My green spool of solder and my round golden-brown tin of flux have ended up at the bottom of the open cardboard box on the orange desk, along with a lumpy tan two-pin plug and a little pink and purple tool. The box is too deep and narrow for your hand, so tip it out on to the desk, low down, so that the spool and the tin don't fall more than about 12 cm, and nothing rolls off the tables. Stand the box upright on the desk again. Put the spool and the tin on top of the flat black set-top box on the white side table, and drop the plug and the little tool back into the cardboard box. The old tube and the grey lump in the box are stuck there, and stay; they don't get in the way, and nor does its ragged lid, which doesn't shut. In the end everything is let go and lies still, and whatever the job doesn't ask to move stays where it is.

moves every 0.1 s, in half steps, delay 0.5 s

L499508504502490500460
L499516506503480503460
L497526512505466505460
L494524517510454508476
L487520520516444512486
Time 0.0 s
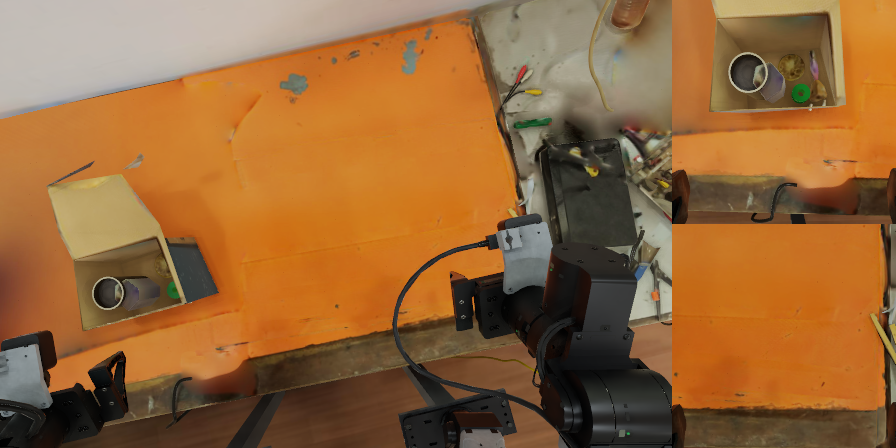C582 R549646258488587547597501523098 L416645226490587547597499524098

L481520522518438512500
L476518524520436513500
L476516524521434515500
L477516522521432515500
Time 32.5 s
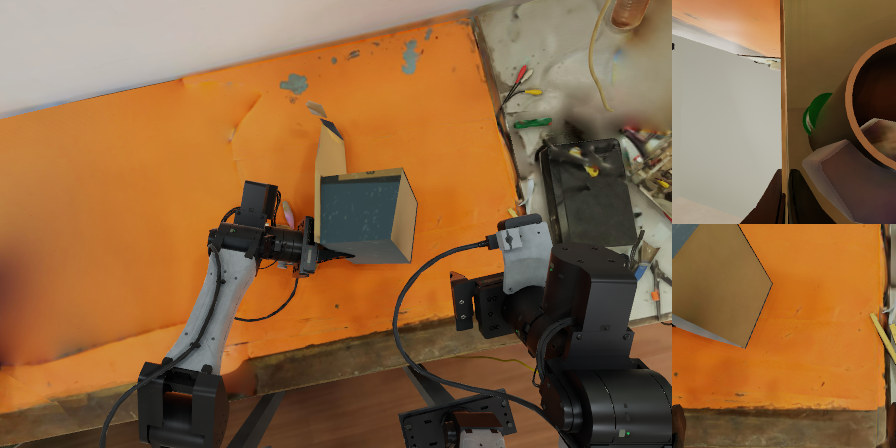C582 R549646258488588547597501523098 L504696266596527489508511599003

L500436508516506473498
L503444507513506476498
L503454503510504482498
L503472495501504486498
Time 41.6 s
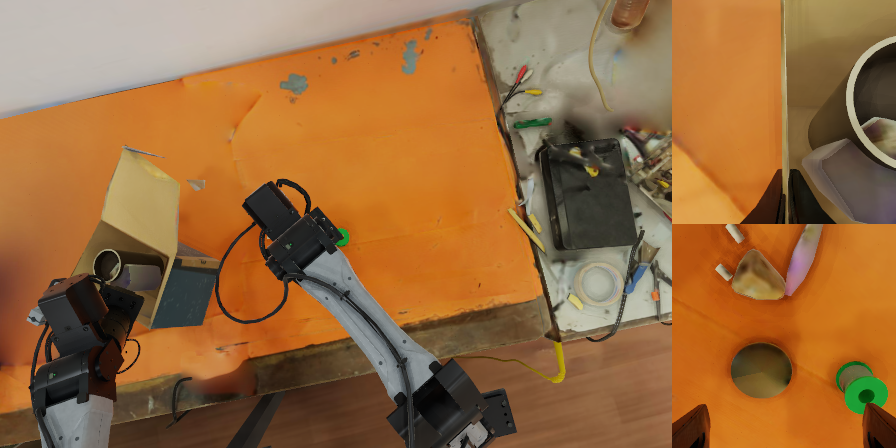C582 R482699271491599512575499566075 L401692245464588531543486589003

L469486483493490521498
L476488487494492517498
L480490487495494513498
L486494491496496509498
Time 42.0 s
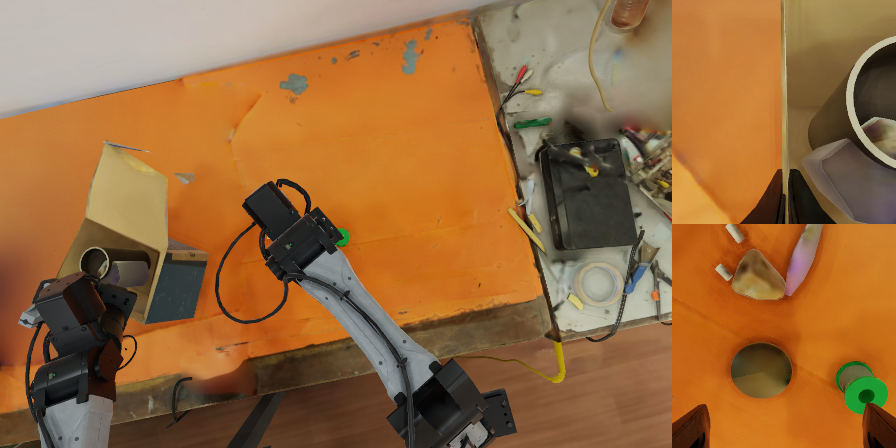C582 R482699271491599512575499566075 L397690245457585530539487591003

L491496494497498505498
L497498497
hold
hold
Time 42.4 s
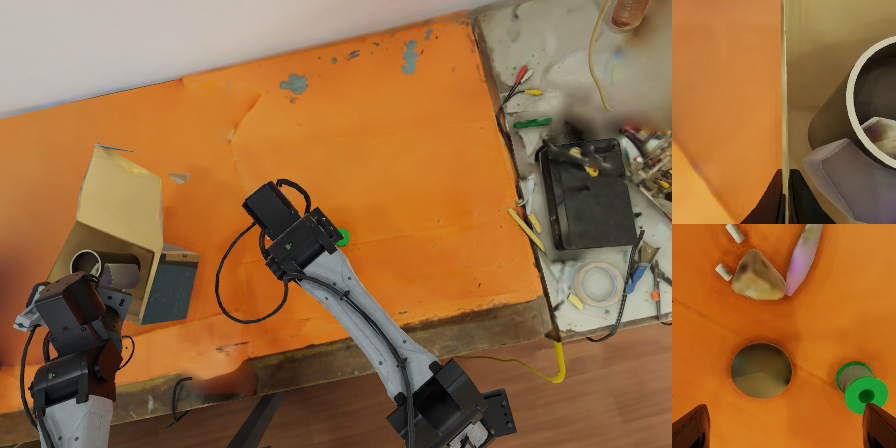C582 R482699271491599512575499566075 L394689244451583527536491593003

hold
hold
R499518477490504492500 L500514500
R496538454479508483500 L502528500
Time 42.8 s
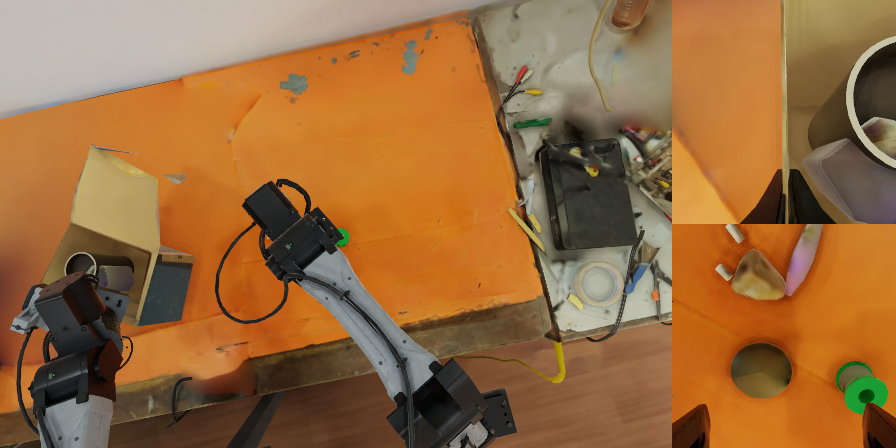C582 R482699271491599512575499566075 L393689243448582525535493593003

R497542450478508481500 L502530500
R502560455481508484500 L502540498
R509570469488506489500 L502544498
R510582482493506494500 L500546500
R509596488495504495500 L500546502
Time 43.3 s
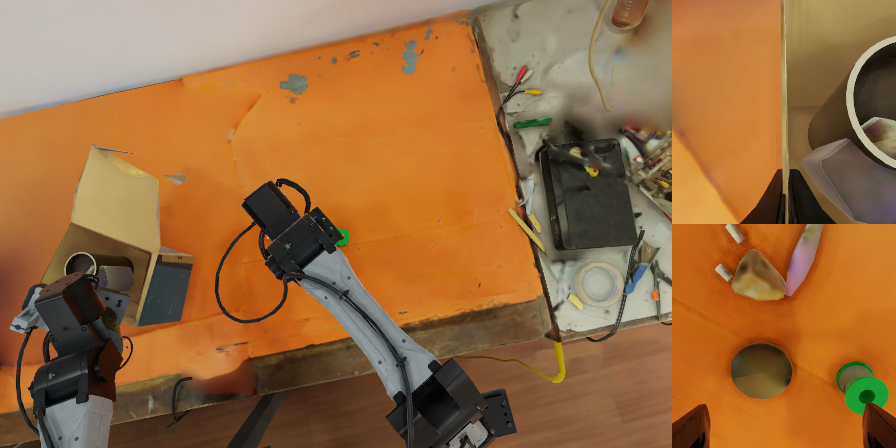C582 R481700270492599510576500565075 L393689244448581526536493593003

R501582494 L500536502
R498562498 L500528502
R498534500 L502520500
R501516496 L502520500
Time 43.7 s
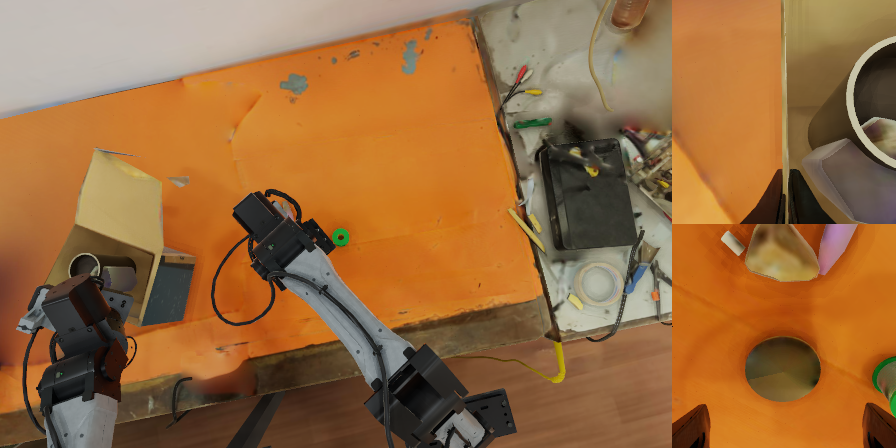C582 R481710265499600502577499564075 L393693243448581526536493593003

R504512493 L502522498497500497527
R508512490 L503522497497500495527
R509512486495502497500 L504524493493500494518
R511512486495502495500 L508530481487500493500
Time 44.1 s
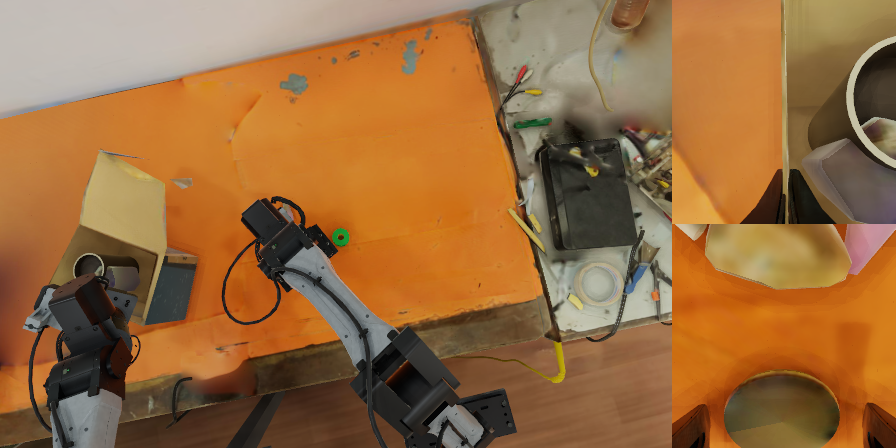C582 R481720265499600502577499564075 L393695244448581527536493593003

R509510488495502497500 L511532480485500493500
R506506491 L511528480487500493500
R504506493 L510522482489500494500
R504506493 L509514486493502496500
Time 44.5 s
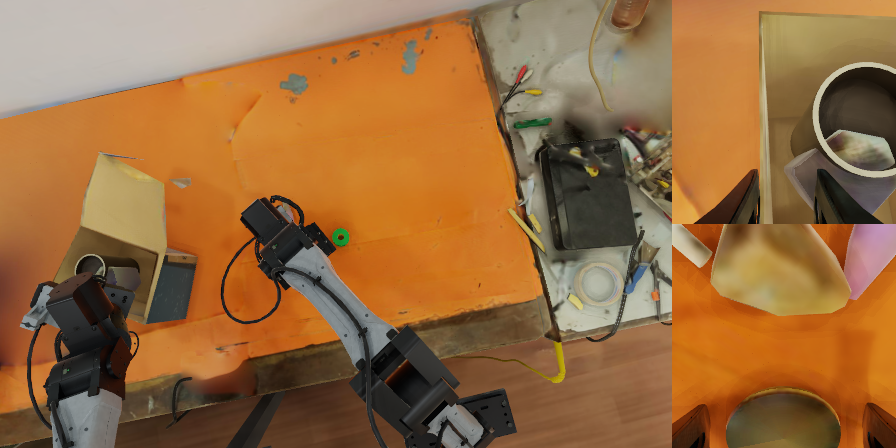C582 R480720266498600503577500563075 L392693246446579530536489593029

R504506493498500498460 L513492488496502499500
R504506493498500498460 L516472491499502504500
R503480495498500498460 L523442489504502511500
R505458495498500498460 L527412488509500516500
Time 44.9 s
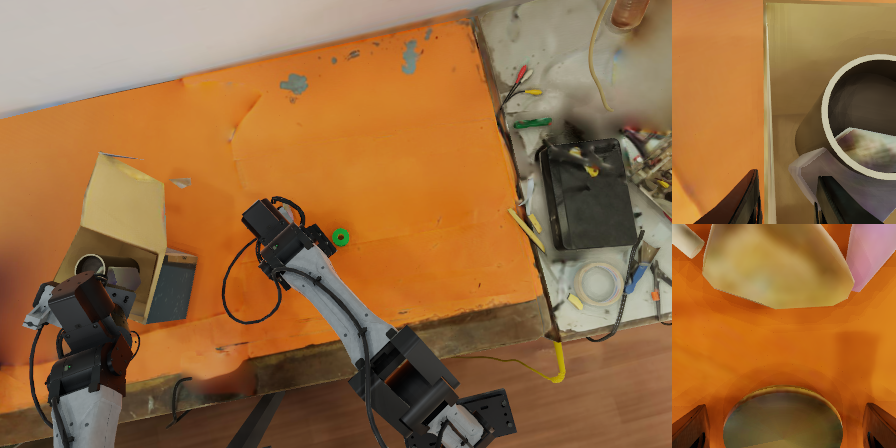C582 R480721265499600502578500563075 L392696244447581527535492593029

R506422493498500498460 L530388486514500521500
R500386498500498500460 L526382483513498523500
R493394505505498503490 L512410490510496519500
R495416505505498505490 L503436497509496514500
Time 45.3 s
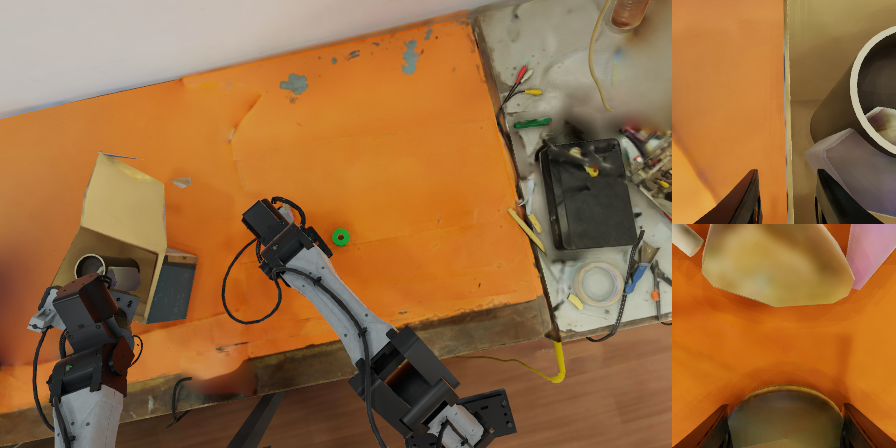C582 R480721265498600502578500562053 L394697242449583523535495593029

R500444498 L496460499506496510500
R500454500505498503490 L496468501507496508500
R494456507507498506490 L497468503507498508500
R492456508508498508490 L496466507508498508500
